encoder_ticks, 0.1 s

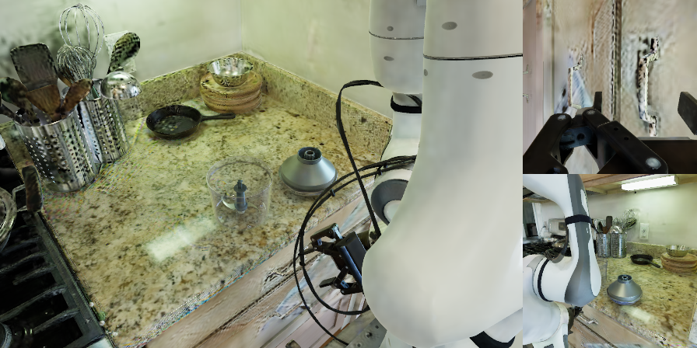R joints -12 19 -26 -169 113 126 -72, 267 -74 -76, 60 37 -71, 75 4 65, 73. Camera -53 316 580, 62 -48 -63, -61 -79 0
1911,2259,1753,130,3338,3476,1231,73

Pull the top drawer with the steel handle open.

1920,2271,1769,145,3358,3477,1239,32
